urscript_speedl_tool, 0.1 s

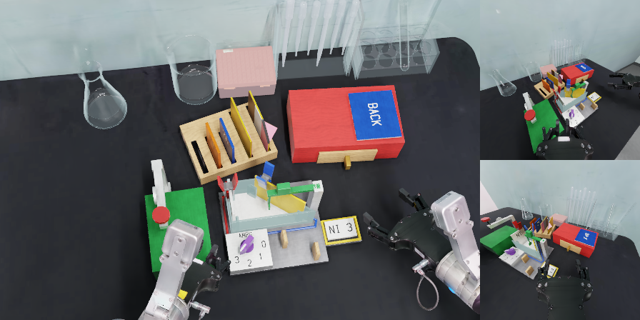R 246 961 356, -51 38 77, 83 0 55, 69. L -55 933 276, 30 57 76, 93 0 -37, 17. Camera 1084, 0 91 42, 100 0 0

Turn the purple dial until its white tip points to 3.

speedl(in_tool([0.000, 0.000, 0.000, 0.00, 0.00, 0.00]), a=5) # right
rq_move(0) # right
speedl(in_tool([0.000, 0.000, 0.000, 0.00, 0.00, 0.00]), a=5) # left
rq_move(176) # left
